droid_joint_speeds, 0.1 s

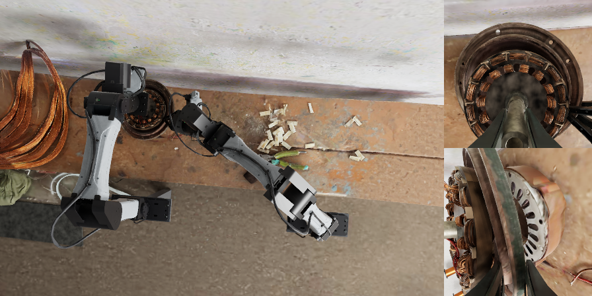R joints 55 131 97 -5 -18 76, 307 220 88, 17 78 -60, -13 -59 -80, 21. L joints -1 95 84 -67 1 4, 349 305 167, 23 -2 -97, -7 -100 0, 16. Camera 189 32 1110, 4 1 -100, 8 -100 -1

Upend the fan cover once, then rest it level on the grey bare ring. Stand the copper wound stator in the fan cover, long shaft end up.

[0.00, 0.00, 0.00, 0.01, 0.00, 0.00, 1.00, 0.00, -0.01, -0.05, 0.05, 0.00, 0.00, 1.00]
